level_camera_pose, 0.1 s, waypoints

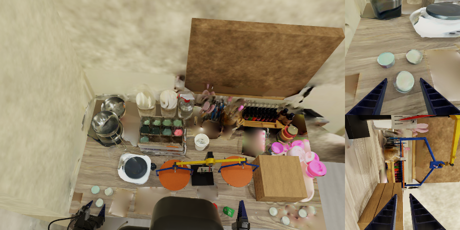R 330 1174 201, 5 0 100, 0 -100 0, 24. L -321 1281 212, 22 44 87, 97 0 -25, 61. Camera 1301, 2 88 48, 100 -2 0
R582793300505500600500400500024 L420820303522544587597500475061

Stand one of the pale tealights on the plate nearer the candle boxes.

R582793300506500600500400500025 L420823303522544587597499476062
